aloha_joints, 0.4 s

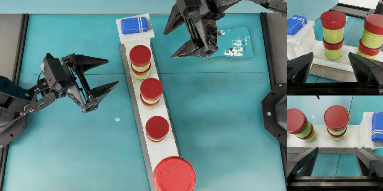R joints -33 -6 21 39 52 -67, 143 -67 235, -16 65 -75, 97 24 1, 64. L joints -1 -9 64 -38 -48 21, 84 100 176, 44 -87 -21, -89 -45 0, 63. Camera -166 1 797, 29 1 -96, 0 -100 -1
[-0.026, -0.157, 1.115, -0.661, -0.845, 0.365, 0.98, -0.579, -0.109, 0.361, 0.687, 0.909, -1.166, 0.99]

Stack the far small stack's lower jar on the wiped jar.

done
